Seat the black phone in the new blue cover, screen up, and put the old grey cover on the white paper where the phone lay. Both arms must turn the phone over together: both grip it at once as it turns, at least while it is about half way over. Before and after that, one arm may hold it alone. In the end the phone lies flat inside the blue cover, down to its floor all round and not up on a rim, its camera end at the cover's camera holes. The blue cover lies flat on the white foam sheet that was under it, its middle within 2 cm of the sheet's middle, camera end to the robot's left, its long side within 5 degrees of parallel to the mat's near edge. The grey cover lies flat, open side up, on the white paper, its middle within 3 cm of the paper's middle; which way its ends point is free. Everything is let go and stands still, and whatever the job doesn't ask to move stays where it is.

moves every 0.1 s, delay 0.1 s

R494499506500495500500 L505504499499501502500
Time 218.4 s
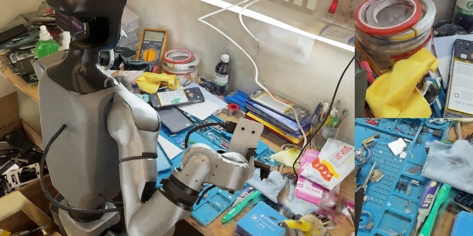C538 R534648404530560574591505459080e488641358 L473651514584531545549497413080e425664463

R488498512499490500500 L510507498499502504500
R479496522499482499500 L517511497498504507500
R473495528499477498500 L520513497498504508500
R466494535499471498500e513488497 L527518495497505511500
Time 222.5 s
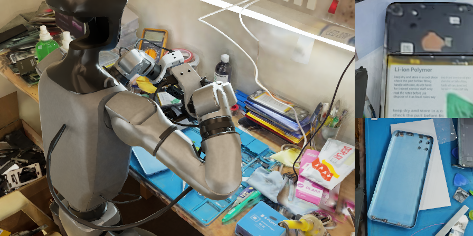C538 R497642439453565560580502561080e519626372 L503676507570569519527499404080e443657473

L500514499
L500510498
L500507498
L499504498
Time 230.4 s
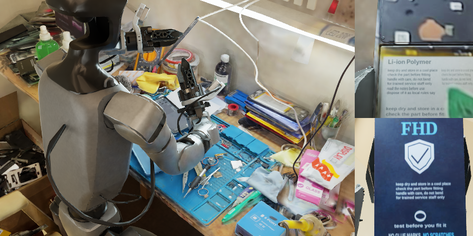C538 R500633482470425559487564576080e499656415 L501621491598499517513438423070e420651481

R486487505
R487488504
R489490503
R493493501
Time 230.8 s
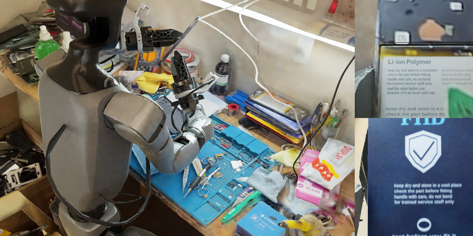C538 R496629484469425558487564576080e496656416 L501621491598499517513438423070e420651481

R496496500
R497498499
R497498499
R497498499
R497497500
R497497500
R498498500
R498498500
R498498500
R498498500
R498498500
R498498500
R499498499
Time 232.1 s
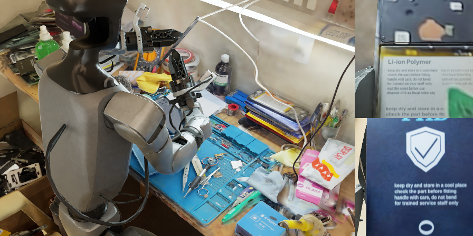C538 R495629484469424558487563576080e495657416 L501621491598499517513438423070e420651481

hold
hold
hold
hold
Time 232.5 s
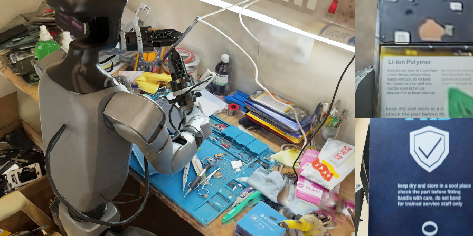C538 R495628484469424557487563577080e495657416 L501621491598499517513438423070e420651481

R500501500500499500460
R500501500500499500460
R500501500500499500460
R500500500500500500460
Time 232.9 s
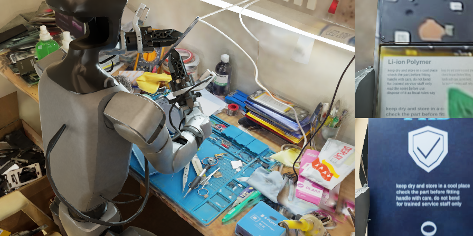C538 R495628484469424557486563577071e495657416 L501621491598499517513438423070e420651481

R500500500500500500460
R500501499499501498490 L501500499500501498490
R500501499498503496490 L501500499499503496490
R500501498497506491490 L501500498497506491490
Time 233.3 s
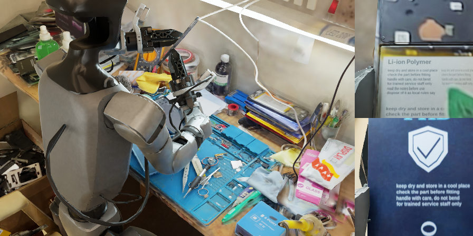C538 R495628484468425558488564576071e495657416 L501622491599498517512437423070e420652481

R500501498496508488490 L500499497496508488490
R500501497494510485490 L500499496494510485490
R501500497493511483490 L500499496493511483490
R501500496491512481490 L500499496492513482490
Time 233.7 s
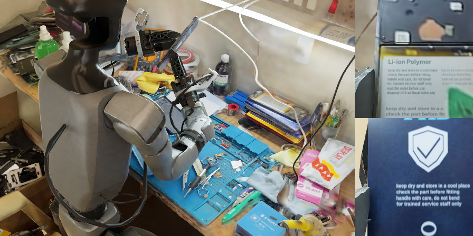C538 R495629484465432564502568573071e495658412 L501622491599486509497433426070e420655477

R501500496490513480490 L500499496491513481490
R501500495489513480490 L501500495490514481490e514513485
R501501495489513481490 L501501494489514481490e517512485
R500501495488513482490 L501501495488514483490
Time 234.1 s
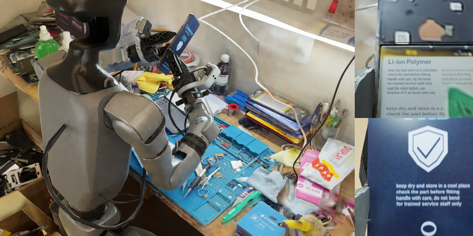C538 R496629482462452579533573560071e496660406 L501622489592461496466428439070e423659471

R500500495487512482490 L501500494488514483490
R501499494486512483490 L502501494487513484490
R501500493486512484490 L503502493486513484490
R501500493485512485490 L503502493486514485490
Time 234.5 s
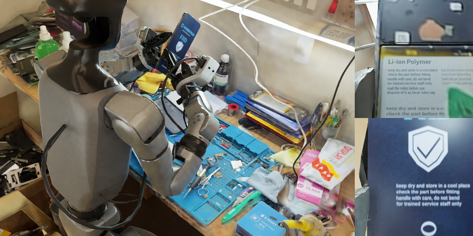C538 R496629481467474591557571541071e497660403 L501622489580440491442430458070e428662468

R501500493484512485490 L504502493485514486490
R501500493484511487490 L504502493485513487490e520503490
R501500493484511488490e509495510 L504502493485513488490e521503488
R500500494486510490490e510494511 L504502493487512490490
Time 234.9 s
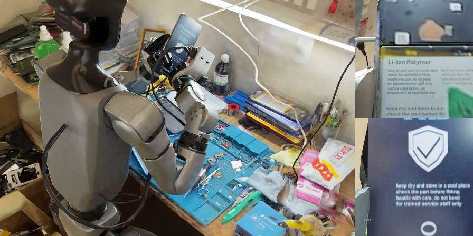C538 R497629479479498598575564518071e500658403 L501623488565425494425437481070e434663465

R500500495487508491490 L503501493489510492490
R500500496491505495490 L504501494492508495490
R500500497493504497490 L504501495494506497490
R501500498497503499490 L504500495497504499490
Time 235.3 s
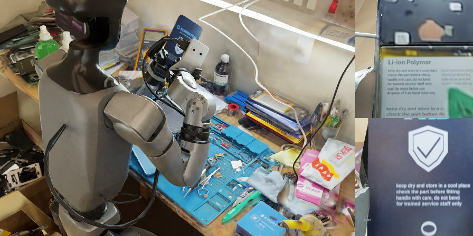C538 R497629478488514598582557502071e503656406 L501623487556417498417444497070e438664462

L504499496e506500495
L504499496e505500496
L504499497
L504499496
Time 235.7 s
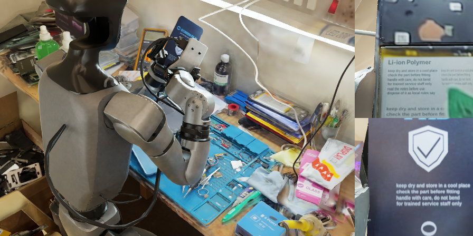C538 R497629477490516598583556499071e504656407 L501624486555417499417445500070e439664461

L504499496
L504499496
L504499496
L504499496500501501514
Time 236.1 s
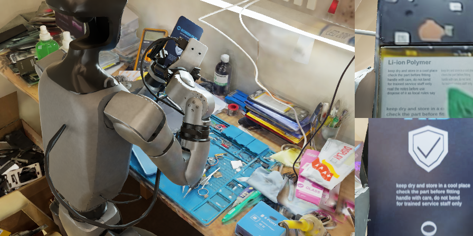C538 R497629477490516598583556499071e504656407 L501624486555417499417445500070e439664461

L504499496500501501511
L503499496500502500509
R502501500 L503498492501504500500
R502501500 L503498492501504500500
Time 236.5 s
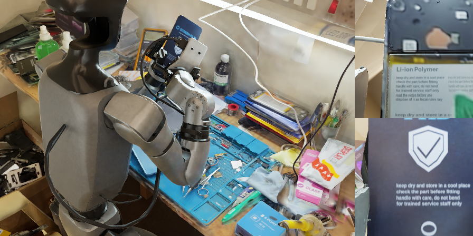C538 R496629477489515598583556500071e504656407 L501624488556417501417444498079e439664462

L503496491501504499500
L503496491501504499500
L499500499501504499500
L495504506501504499500
L491507512507503501500
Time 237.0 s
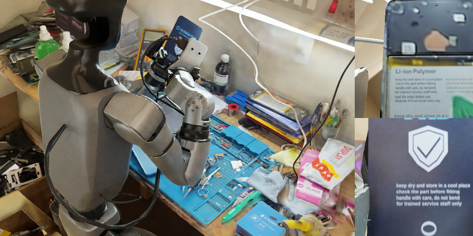C538 R496629477489515598583557500071e504656407 L501625489556417501417444498079e439663463

L489508512513502503500
R501503497498498499490 L489507507522501506500
R500506494496497497490e513494489 L490505500528501508500
R497511489493493496490 L491504497531500509500
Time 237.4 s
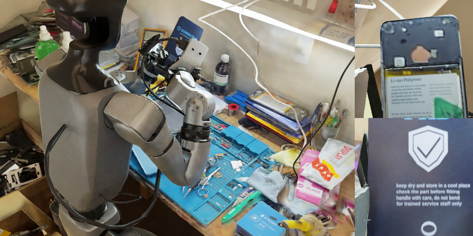C538 R497630477490517598583555499071e506654405 L495627495560422486420441485079e434659472

R495513486491491495490 L492505496532500509500
R492516482490489494490 L491505498533499509500
R493519479488489494490 L491506499533499509500
R488517478488486496490e526426457 L490507500533498509500
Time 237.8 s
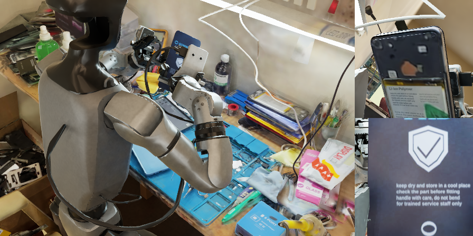C538 R498636471486530594589546499071e517646393 L492628496568437463427443463079e429653481

R493519476486487494490e516423469 L490508501532498510500
R492520476485487495490e505438483 L490509501533500511500
R491523475484487495490 L490509500533501511500
R490527474483487492490 L490513500533502512500
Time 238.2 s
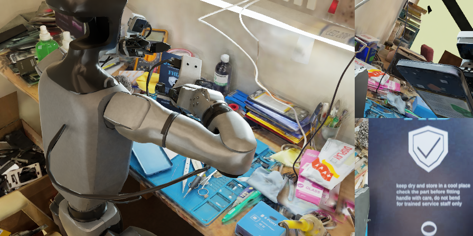C538 R495644462474547584593536509071e524618381 L487631497576465445435454439079e424646486

R489529472482487491490 L490516501532503513500
R487530472482487489490 L490518501532505514500
R487530473483487488490 L490521501531505515500
R486530474484488488490 L489523501531505516500
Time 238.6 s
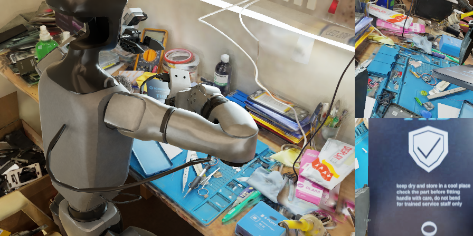C538 R489654451466568565594528521071e525611383 L482637498576506436439473425079e420638490

R486531474483488488490 L489523502530506517500e489476505
R488529477485490489490 L490523503530506517500e490475504
R489528478485493492490 L490524503528506516500
R493527484489497496490 L492522501524505514500
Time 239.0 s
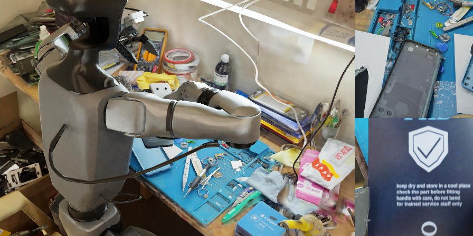C538 R483663443467582546592518534071e527610391 L478645499566544440437488423079e417630492

R498524491493500497490 L493517503522504512500
R501521498498501498490 L495511503517502509500
R505517504501502497490 L497508504513501506500e495485500
R506514505501502498490 L499503503507500503500e496486500
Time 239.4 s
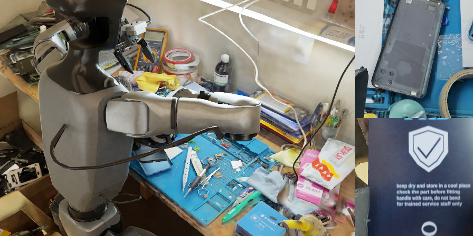C538 R480671439467587538592519535071e528612397 L475651499554567449434497425079e415627492

R505512505
R505507505
R504503504 L501498502
R505501504 L501497503
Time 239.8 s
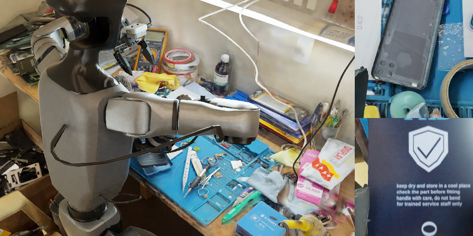C538 R480675439468587538592519535071e528615398 L475652499552570451433498426079e414624492

R504501503 L501497502
R504501503 L501498502
R504501503 L501498502
R504500503 L501498502
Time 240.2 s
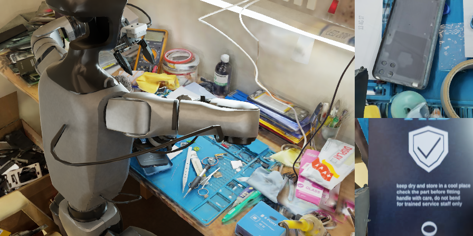C538 R480675439468587538592519535071e528615398 L475652499552570451433498426079e414624492

R504500503 L501498502
R504500503 L501498502
R504500503 L501498502
R504500503 L501498502
R503500503
R502500502
R501500501
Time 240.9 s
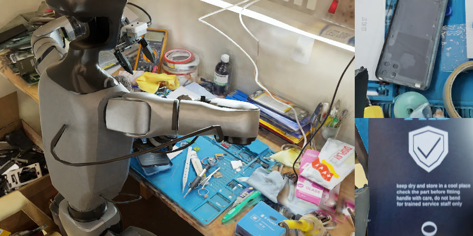C538 R481675440469587538592518534071e528615398 L475651499553570452433499426079e414623492

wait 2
R500501501501499499490
R499503501
R498504501501498499490
R498504500
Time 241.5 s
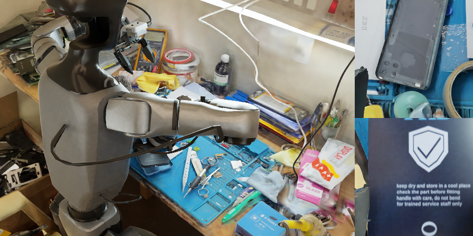C538 R481676440469587539592517535071e528616398 L475651500553570452434499425079e414623492

R500505500
R500505500
R500504500
R500504500
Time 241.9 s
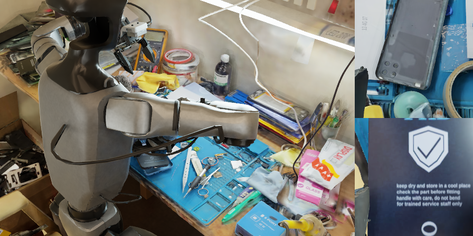C538 R480677440469587539592516536071e528617399 L475651500553570452434499425079e414623492

R500505499
R500504500
R499504500
R499505500
